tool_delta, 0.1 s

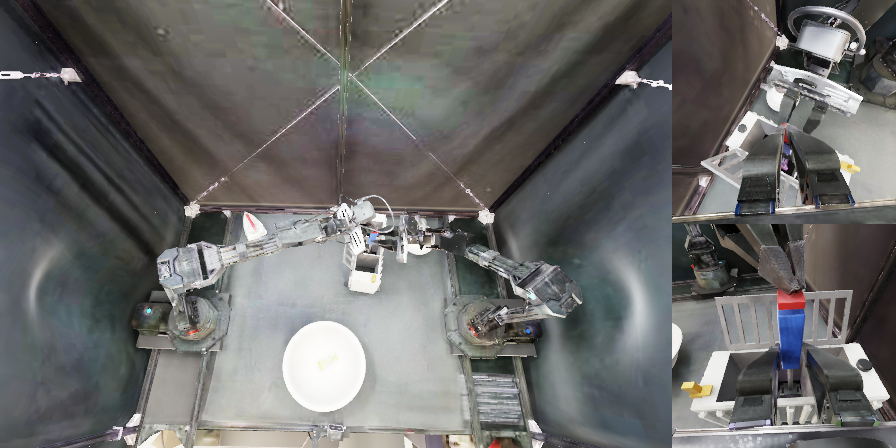R 136 933 404, -95 27 15, 16 1 99, 22. L 125 859 405, 77 56 31, 36 1 -93, 0. Camera 1135, 1 90 44, 100 -1 0

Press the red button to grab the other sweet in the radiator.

R495499502501501501478 L485501508500497500500
